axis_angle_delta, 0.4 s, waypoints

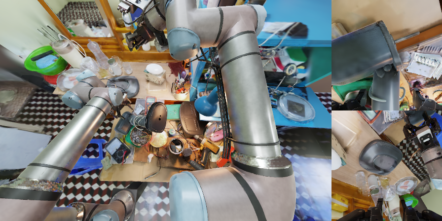R 737 150 515, 27 68 -68, -75 60 29, 30. L 545 263 178, -29 -43 -85, 87 -49 -5, 77. Camera 305 -13 790, 41 3 -91, 3 -100 -2

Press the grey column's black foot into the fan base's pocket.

right position: 0.0 0.0 0.0; gripper: 3.0
left position: -2.5 -3.1 -6.9; rotation: -0.48 0.73 0.49 0.9
